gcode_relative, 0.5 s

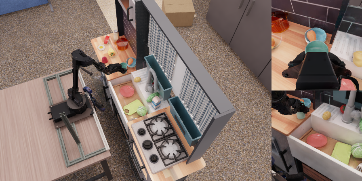R 333 144 46, 74 33 -58, 40 -92 0, 46. Camera 27 -741 1214, 22 50 -84, 91 -42 -1

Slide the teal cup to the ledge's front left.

G91 G1 X11.5 Y-10.6 Z3.5 A-0.3 B0.6 C2.4 S38.4
